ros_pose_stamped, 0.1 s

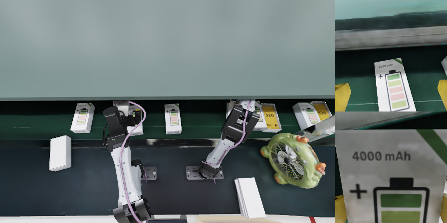R 387 -401 111, 21 -18 -96, -21 -97 14, 90. L 272 220 223, 83 -1 -55, -2 -100 -1, 94. Camera -104 23 944, 46 -1 -89, -1 -100 0
right_pose: {position: {x: 0.3875, y: -0.4011, z: 0.1111}, orientation: {x: 0.985, y: -0.096, z: 0.116, w: 0.081}}
right_gripper: {position: 0.0904}
left_pose: {position: {x: 0.2724, y: 0.2205, z: 0.2230}, orientation: {x: -0.880, y: 0.011, z: -0.474, w: 0.000}}
left_gripper: {position: 0.0942}

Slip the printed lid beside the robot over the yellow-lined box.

right_pose: {position: {x: 0.3889, y: -0.4011, z: 0.1108}, orientation: {x: 0.985, y: -0.096, z: 0.116, w: 0.081}}
right_gripper: {position: 0.0802}
left_pose: {position: {x: 0.2724, y: 0.2205, z: 0.2232}, orientation: {x: -0.880, y: 0.011, z: -0.474, w: 0.000}}
left_gripper: {position: 0.0944}
